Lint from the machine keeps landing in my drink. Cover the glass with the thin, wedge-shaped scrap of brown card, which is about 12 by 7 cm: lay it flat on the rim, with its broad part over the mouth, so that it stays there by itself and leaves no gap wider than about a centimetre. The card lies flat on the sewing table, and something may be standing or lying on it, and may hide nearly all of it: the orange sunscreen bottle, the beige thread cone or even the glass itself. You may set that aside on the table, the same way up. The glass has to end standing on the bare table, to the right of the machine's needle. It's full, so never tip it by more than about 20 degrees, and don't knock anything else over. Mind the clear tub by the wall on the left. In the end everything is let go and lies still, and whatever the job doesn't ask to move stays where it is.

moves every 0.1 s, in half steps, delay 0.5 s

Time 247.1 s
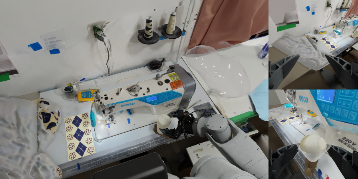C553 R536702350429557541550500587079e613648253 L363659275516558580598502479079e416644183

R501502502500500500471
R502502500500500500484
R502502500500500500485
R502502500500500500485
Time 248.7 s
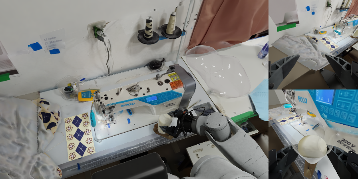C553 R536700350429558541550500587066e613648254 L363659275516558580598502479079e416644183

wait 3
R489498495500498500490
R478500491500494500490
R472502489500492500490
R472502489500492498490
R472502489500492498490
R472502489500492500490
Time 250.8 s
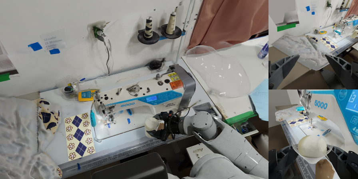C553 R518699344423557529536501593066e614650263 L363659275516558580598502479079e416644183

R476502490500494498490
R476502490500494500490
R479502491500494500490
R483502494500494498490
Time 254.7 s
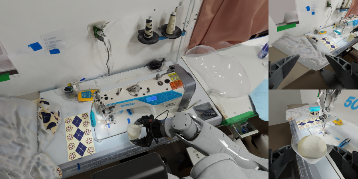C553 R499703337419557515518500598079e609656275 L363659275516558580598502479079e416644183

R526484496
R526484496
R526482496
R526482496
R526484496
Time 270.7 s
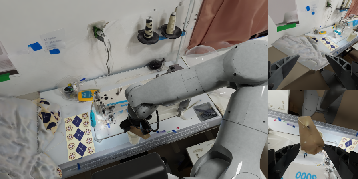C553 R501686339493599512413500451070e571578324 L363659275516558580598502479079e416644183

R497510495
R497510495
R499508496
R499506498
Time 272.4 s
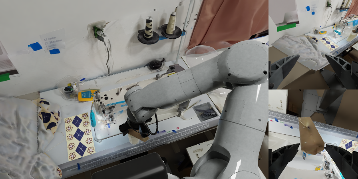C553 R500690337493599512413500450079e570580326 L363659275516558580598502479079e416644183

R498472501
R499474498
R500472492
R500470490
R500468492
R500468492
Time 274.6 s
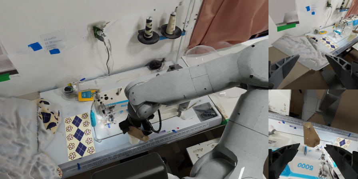C553 R501676334493599512414500450079e575573320 L363659275516558580598502479079e416644183

done
